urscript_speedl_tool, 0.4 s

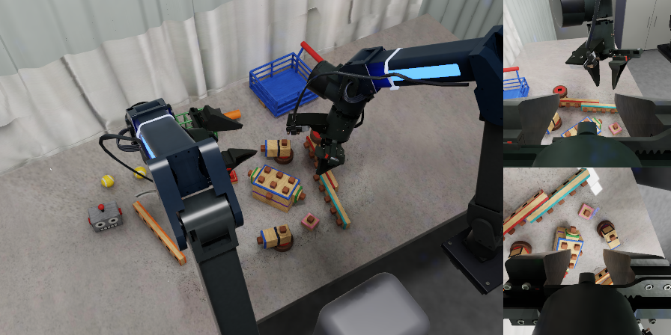R 143 853 633, -26 94 -20, -18 -25 -95, 46. L -18 737 606, 84 37 40, 40 6 -91, 65. Camera 1037, 0 81 59, 100 1 0

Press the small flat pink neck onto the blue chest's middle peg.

speedl(in_tool([0.033, 0.082, -0.006, 0.46, -0.01, 0.50]), a=5) # right
rq_move(114) # right
speedl(in_tool([0.000, 0.000, 0.000, 0.00, 0.00, 0.00]), a=5) # left
rq_move(53) # left
